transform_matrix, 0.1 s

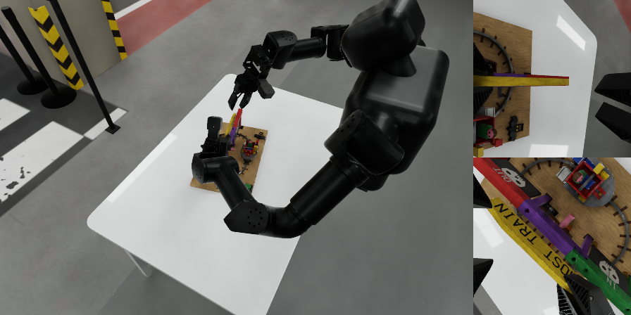R 510 -57 276, 28 17 -94, 45 85 28, 47. L 497 49 204, 22 -84 -49, -96 -27 3, 9. Camera 49 745 1082, 31 -55 -78, -87 -50 0
right matrix: -0.849 0.446 0.284 0.510 0.501 0.849 0.166 -0.057 -0.168 0.283 -0.944 0.276; gripper: 0.047
left matrix: 0.157 -0.963 0.220 0.497 -0.470 -0.268 -0.841 0.049 0.869 0.029 -0.494 0.204; gripper: 0.009

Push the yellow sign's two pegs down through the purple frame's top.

right matrix: -0.849 0.445 0.284 0.510 0.501 0.849 0.165 -0.056 -0.168 0.283 -0.944 0.276; gripper: 0.046
left matrix: 0.143 -0.966 0.213 0.499 -0.474 -0.256 -0.842 0.048 0.869 0.020 -0.495 0.197; gripper: 0.000
